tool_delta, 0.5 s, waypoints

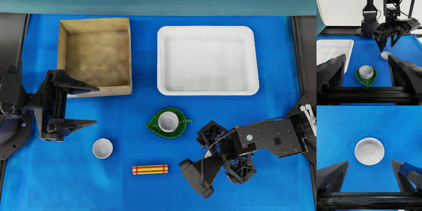R 158 729 80, -1 100 -1, -62 0 79, 70. L -142 579 171, 100 0 0, 0 0 -100, 67. Camera 798, 0 96 28, 100 0 0

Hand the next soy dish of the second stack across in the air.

R500500524500499500501 L500500500500500500501
